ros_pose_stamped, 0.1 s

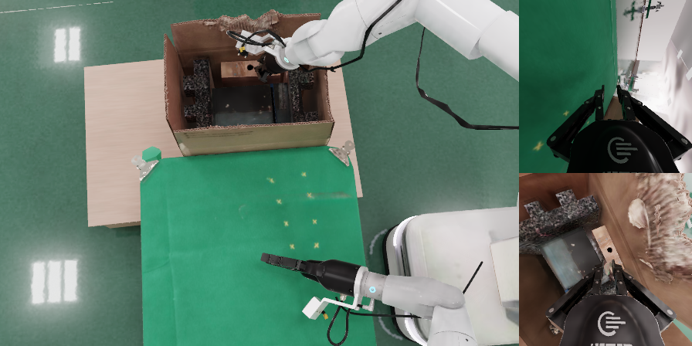R 456 -562 75, 27 -34 -90, -45 -87 20, 19. L 468 -25 91, 86 -30 -41, 38 -14 91, 29. Camera 497 59 1327, -2 -24 -97, -100 6 0
right_pose: {position: {x: 0.4564, y: -0.5620, z: 0.0749}, orientation: {x: 0.951, y: -0.209, z: 0.175, w: 0.142}}
right_gripper: {position: 0.0187}
left_pose: {position: {x: 0.4684, y: -0.0253, z: 0.0906}, orientation: {x: 0.685, y: 0.484, z: 0.315, w: 0.445}}
left_gripper: {position: 0.0294}

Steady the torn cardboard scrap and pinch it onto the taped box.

right_pose: {position: {x: 0.4524, y: -0.5744, z: 0.0536}, orientation: {x: 0.949, y: -0.213, z: 0.179, w: 0.146}}
right_gripper: {position: 0.0148}
left_pose: {position: {x: 0.4686, y: -0.0254, z: 0.0909}, orientation: {x: 0.685, y: 0.484, z: 0.314, w: 0.445}}
left_gripper: {position: 0.0300}
